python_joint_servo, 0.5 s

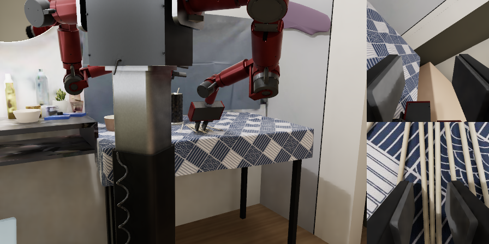R joints 145 -99 -9 54 40 -37 -142, 457 -13 20, 39 42 -82, 73 -68 -1, 26. L joints -105 -79 136 -104 -32 24 -44, 533 109 286, 57 -81 -14, -39 -42 82, 41. Camera -817 -560 295, 88 44 -18, 45 -89 0
right.servo_j([2.526, -1.722, -0.161, 0.940, 0.694, -0.652, -2.476])
right.gripper.move(0.026)
left.servo_j([-1.829, -1.371, 2.381, -1.820, -0.553, 0.422, -0.767])
left.gripper.move(0.041)

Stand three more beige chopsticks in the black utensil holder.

right.servo_j([2.524, -1.719, -0.162, 0.941, 0.693, -0.649, -2.478])
right.gripper.move(0.014)
left.gripper.move(0.040)
